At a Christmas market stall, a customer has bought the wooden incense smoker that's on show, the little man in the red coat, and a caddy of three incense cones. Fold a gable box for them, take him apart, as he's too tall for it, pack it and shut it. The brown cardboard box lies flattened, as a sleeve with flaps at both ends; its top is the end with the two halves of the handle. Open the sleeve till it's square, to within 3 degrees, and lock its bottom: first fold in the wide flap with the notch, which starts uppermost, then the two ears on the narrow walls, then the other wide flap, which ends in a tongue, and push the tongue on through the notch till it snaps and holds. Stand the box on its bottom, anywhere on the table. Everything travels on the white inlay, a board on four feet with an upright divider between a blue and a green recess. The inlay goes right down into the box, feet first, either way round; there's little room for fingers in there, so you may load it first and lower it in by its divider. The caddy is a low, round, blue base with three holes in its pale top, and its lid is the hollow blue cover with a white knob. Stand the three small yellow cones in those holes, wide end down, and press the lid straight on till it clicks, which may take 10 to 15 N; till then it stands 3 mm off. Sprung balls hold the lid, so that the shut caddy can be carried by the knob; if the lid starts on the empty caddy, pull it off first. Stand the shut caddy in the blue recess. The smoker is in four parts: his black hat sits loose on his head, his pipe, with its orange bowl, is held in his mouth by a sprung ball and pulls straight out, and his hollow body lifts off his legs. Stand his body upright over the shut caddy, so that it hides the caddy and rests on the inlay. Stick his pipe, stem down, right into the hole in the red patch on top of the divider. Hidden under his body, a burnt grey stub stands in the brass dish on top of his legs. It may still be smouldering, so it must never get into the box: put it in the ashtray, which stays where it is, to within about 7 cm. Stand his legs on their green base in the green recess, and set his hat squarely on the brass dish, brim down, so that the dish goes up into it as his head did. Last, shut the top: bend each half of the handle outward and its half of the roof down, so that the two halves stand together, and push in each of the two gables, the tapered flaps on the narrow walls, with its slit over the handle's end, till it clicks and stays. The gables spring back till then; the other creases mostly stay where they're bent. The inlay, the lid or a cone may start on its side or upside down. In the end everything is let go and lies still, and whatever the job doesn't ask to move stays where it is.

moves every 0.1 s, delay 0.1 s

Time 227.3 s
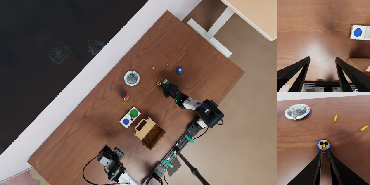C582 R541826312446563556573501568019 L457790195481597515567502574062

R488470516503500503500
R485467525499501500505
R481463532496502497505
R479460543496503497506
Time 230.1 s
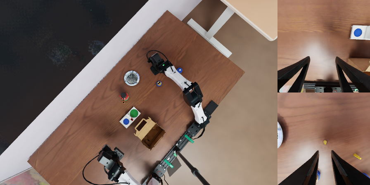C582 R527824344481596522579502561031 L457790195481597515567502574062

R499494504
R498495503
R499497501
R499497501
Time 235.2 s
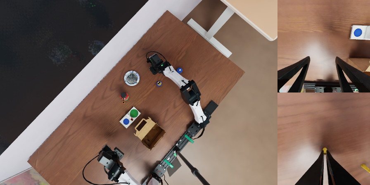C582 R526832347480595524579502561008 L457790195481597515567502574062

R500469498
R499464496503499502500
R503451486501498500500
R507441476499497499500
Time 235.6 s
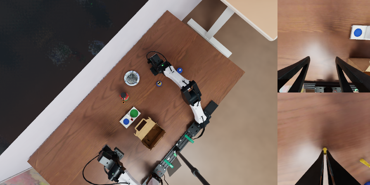C582 R529830344483596520580502561008 L457790195481597515567502574062

R508447470499496499500
R506458467500495499500
R509472462497494497500
R506481474498496498500
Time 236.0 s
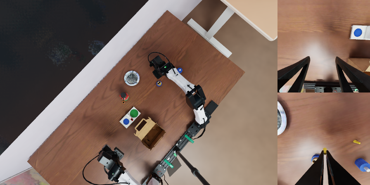C582 R533820333487598514578502563008 L457790195481597515567502574062

R506487477499496498500
R507489478499496498500
R507490476498496498500
R504488480499496499500
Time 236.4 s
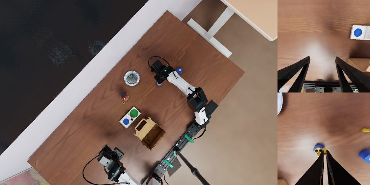C582 R537821323493600506576501565008 L457790195481597515567502574062

R502487486500497500500
R500489492501497501500
R498492496502498502500
R497493498503498503500
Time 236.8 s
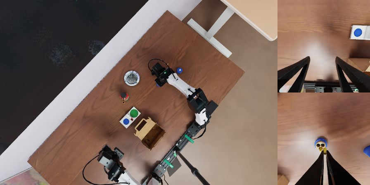C582 R539823318496600502575501567008 L457790195481597515567502574062

R496493500504498503500
R495492500504498503500
R495491501504498503500
R495491501504499503500
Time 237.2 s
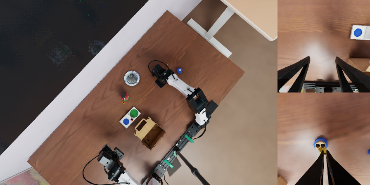C582 R540826317496600502574501567008 L457790195481597515567502574062

R495489502504499503500
R495486502504499503500
R495485503504499503500
R495486502503499503500
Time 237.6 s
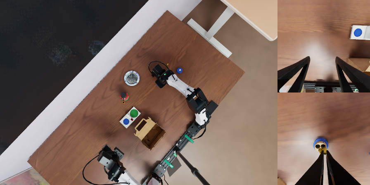C582 R540827317496600502574501567008 L457790195481597515567502574062

R495485503504499503500
R494485503504499503500
R495487503503499503500
R496491502502499502500
R498496502
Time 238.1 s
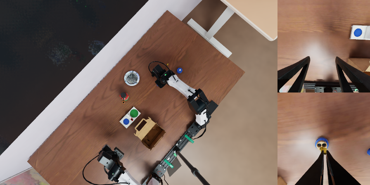C582 R539824317494600504574501567008 L457790195481597515567502574062

R498498502
R498498502
R498498502
R498498502
R498498502
R498498502
R498498502
R499499501
hold
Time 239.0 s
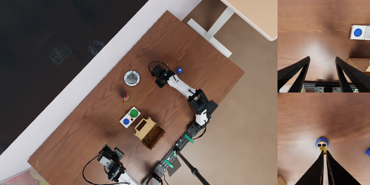C582 R538824317493600505573501568008 L457790195481597515567502574062

hold
hold
R499500499
R499500498
R499500498
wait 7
R501505499499500499500
R501510499498500498500
R501510499
R501513499
R501516499498500498500
R502517498497500497500
R503518497496500496500
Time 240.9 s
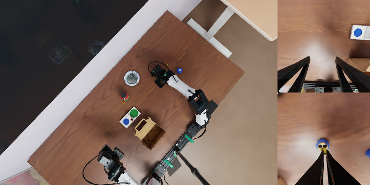C582 R537823318492600506573501568008 L457790195481597515567502574062

R504518497496500496500
R504518497496500496500
R503517498497500497500
R502517499497500498500
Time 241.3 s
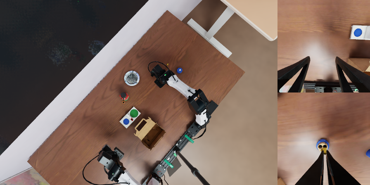C582 R537824318493600506573501568008 L457790195481597515567502574062

R501517500498500498500
R500515501
R500512501
R500512501499500499500
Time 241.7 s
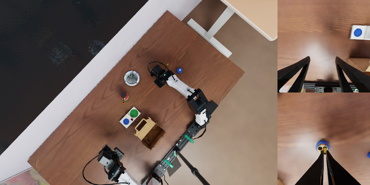C582 R537825318493600506573501568008 L457790195481597515567502574062

R499510501
R500510500
R502511498
R503511497497500498500
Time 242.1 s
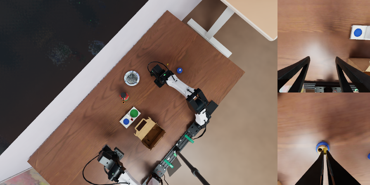C582 R536826319492599507573501568008 L457790195481597515567502574062

R504512496497500497500
R504512496497500497500
R504512496497500497500
R504512496497500497500
R504512496497500497500
R504510497497500497500
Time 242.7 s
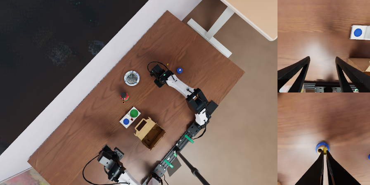C582 R536827319492600506573501568008 L457790195481597515567502574062

R503506498
R502506499
R502506498
R502505498
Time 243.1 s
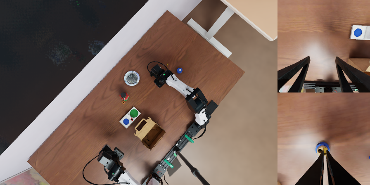C582 R537827319493600506573501568008 L457790195481597515567502574062

R503506498
R502503499500500500500
R502500499
R502498498
R503497498
R503497497
R503497497
R503497497
R504497497
R504497497
R504497496
R504497497
R504497497
R502497498
R501497499
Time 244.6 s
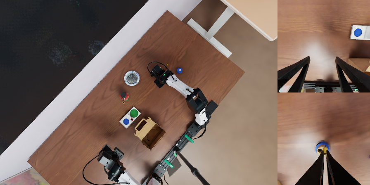C582 R537827318493600505573501568008 L457790195481597515567502574062

R500497501
R500497501
R499498501
R499498501
R499498501
R499498501
R499498501
R499498501
R499498501
R499498501
R499498501
R499498501
R499498501
R499498501
R499498501
R499498501
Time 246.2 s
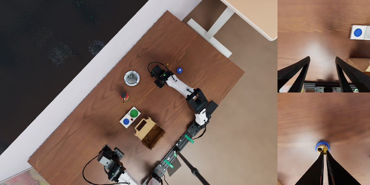C582 R538827317494600505573501568008 L457790195481597515567502574062

R499498501
R499498501
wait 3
R499502500499500499500
R500503500
R499504502
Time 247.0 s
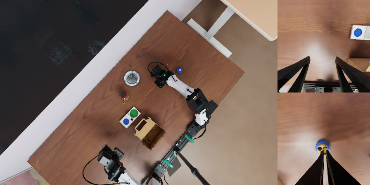C582 R538827317494600504573501568008 L457790195481597515567502574062

R498506503
R497506503
R497508503
R497509504
R497510504
R497510503
R497511503
